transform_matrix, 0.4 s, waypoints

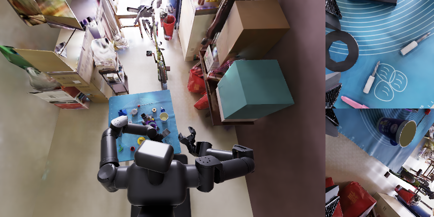R 325 -221 134, 82 17 -54, 47 -75 47, 82. L 220 15 31, 1 0 -100, -74 -67 -1, 73. Camera 74 -34 1341, 35 0 -94, -2 -100 -1
right matrix: 0.329 0.466 0.822 0.325 0.636 -0.752 0.172 -0.221 0.698 0.466 -0.544 0.134; gripper: 0.082
left matrix: 0.674 -0.739 0.007 0.220 -0.739 -0.674 0.000 0.015 0.005 -0.006 -1.000 0.031; gripper: 0.073

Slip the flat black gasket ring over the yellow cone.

right matrix: 0.329 0.466 0.821 0.325 0.636 -0.752 0.172 -0.221 0.698 0.466 -0.544 0.134
left matrix: 0.900 -0.435 0.005 0.239 -0.435 -0.900 0.000 0.130 0.004 -0.002 -1.000 0.132; gripper: 0.032
